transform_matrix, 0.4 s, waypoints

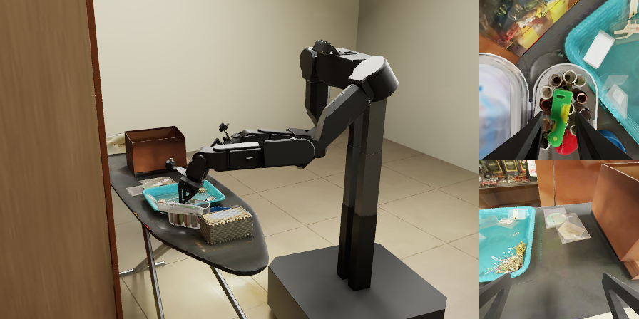R 449 -239 107, 93 -2 -36, -3 -100 -2, 99. L 654 106 92, 35 -23 -91, -56 -83 0, 34. Camera 1033 1686 823, -32 -88 -34, -94 34 0
right matrix: 0.357 -0.029 0.934 0.449 -0.028 -0.999 -0.020 -0.239 0.934 -0.019 -0.358 0.107; gripper: 0.099
left matrix: 0.755 -0.556 0.347 0.654 -0.505 -0.831 -0.233 0.106 0.418 0.000 -0.908 0.092; gripper: 0.034

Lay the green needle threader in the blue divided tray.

left matrix: 0.754 -0.562 0.339 0.654 -0.512 -0.827 -0.231 0.103 0.411 0.001 -0.912 0.090; gripper: 0.035
